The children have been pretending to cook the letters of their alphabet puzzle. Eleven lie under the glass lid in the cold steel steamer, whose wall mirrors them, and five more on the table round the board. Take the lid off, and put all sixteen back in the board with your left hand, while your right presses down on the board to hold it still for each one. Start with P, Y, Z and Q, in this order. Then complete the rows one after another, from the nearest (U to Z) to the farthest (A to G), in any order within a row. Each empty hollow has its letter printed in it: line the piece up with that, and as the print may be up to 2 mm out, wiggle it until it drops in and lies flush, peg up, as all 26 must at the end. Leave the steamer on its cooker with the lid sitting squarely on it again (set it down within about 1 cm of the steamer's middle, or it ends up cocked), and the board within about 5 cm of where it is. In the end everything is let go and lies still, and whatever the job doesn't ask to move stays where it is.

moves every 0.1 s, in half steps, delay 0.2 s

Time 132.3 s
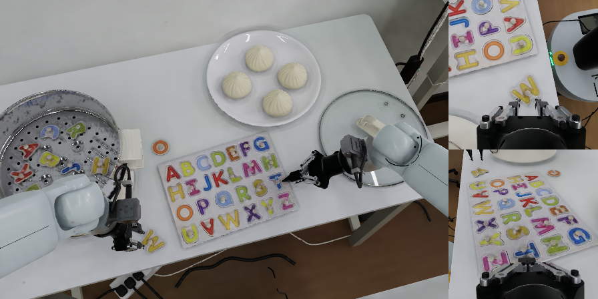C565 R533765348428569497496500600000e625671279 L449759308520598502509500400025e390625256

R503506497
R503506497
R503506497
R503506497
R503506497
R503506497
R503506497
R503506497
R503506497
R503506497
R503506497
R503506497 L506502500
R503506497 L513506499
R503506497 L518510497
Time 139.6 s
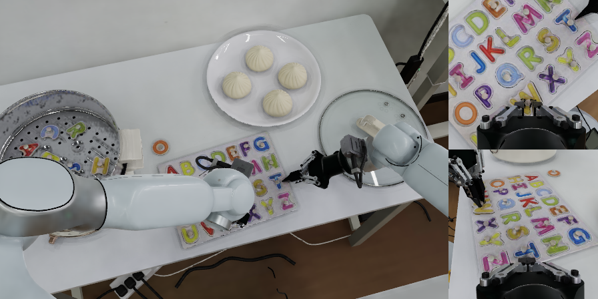C565 R533765348428569497496500600000e625671279 L501764322503599511593501463009e431634289

R503506497 L498502501
R503506497 L498502499505500497493
R503506497 L501502498
R503506497 L501502498505500497493
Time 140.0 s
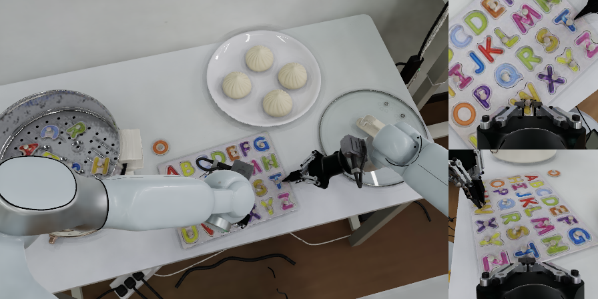C565 R533765348428569497496500600000e625671279 L501764322504599513593501463009e431634289

R503506497 L499502498507500498493
R503506497
R503506497
R503506497
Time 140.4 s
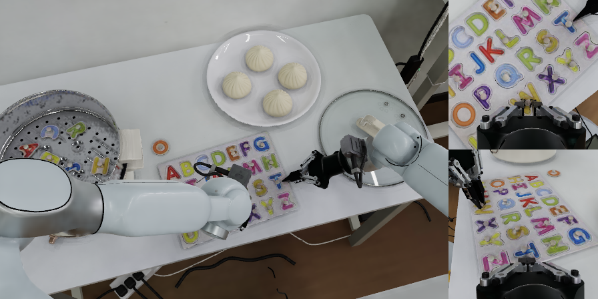C565 R533765348428569497496500600000e625671279 L501764322506598517593501463009e429634288

R503506497
R503506497
R503506497
R503506497
R503506497
R503506497
R503506497
R503506497
R503506497
R503506497
R503506497 L500500500500500500518
R503506497 L500500500500500500518
R503506497 L500500500500500500514
R503506497
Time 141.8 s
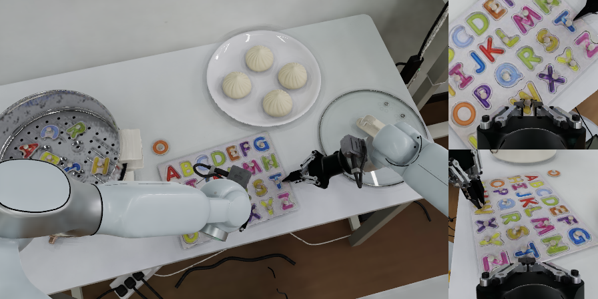C565 R533765348428569497496500600000e625671279 L501765322506598517593501463016e429634288

R503506497
R503506497
R503506497
R503506497 L499486502
R503506497 L499472502
R503506497 L483450522502486499500
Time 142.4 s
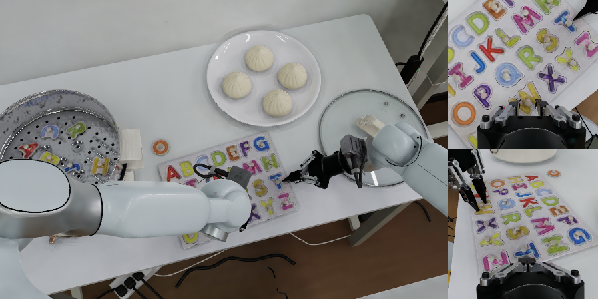C565 R533765348428569497496500600000e625671279 L501764322506598517593501463025e429634288

R503506497 L466438542505474497500
R503506497 L436458576511458497500
R503506497 L420482594513448497500
R503506497 L410498594513440499500e470532481
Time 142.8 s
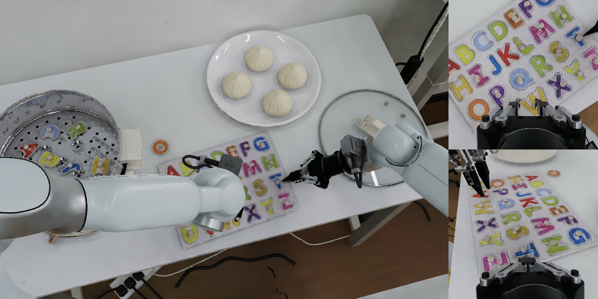C565 R533765348428569497496500600000e625671279 L496756327504598520597501476025e424630286

R503506497 L415500591512438501500e479540486
R503506497 L420502586512438501500
R503506497 L419500592514440502500
R503506497 L416500593512446503500
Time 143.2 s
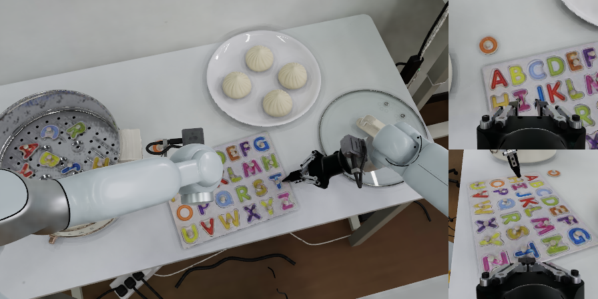C565 R533765348428569497496500600000e625671279 L480755344495596528599501512025e419634283

R503506497 L417502591511450505500
R503506497 L437516570507464504500e522548502
R503506497 L459532545504480501500e519552499
R503506497 L483536516500490500500
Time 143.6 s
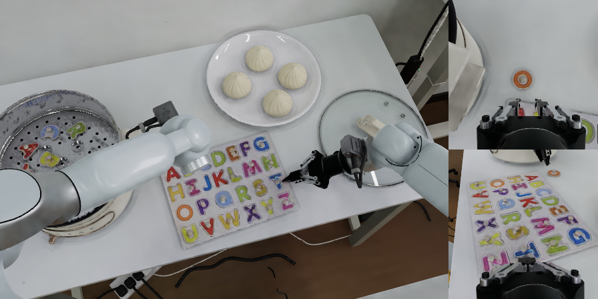C565 R533765348428569497496500600000e625671279 L462755364480593532585501552025e423640284

R503506497 L496524507
R503506497 L505510504
R503506497 L503504503
R503506497
